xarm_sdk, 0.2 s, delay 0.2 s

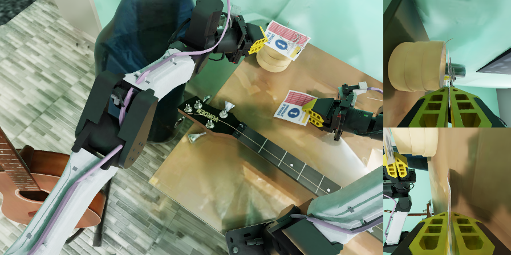R 268 -406 32, 63 61 -47, -34 -33 -88, 2. L 453 -326 88, 1 -100 -8, 6 -8 99, 1. Camera 56 -12 545, 37 -17 -91, -20 -98 10
right.set_servo_cartesian([268.3, -405.8, 31.8, -118.0, -0.1, -45.9])
right.set_gripper_position(20)
left.set_servo_cartesian([452.8, -325.5, 87.6, 94.8, 3.3, 0.7])
left.set_gripper_position(11)

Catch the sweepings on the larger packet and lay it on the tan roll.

right.set_servo_cartesian([267.2, -406.6, 27.0, -118.8, 0.5, -45.7])
right.set_gripper_position(0)
left.set_servo_cartesian([460.7, -319.6, 87.3, 95.0, 3.4, 1.8])
left.set_gripper_position(0)
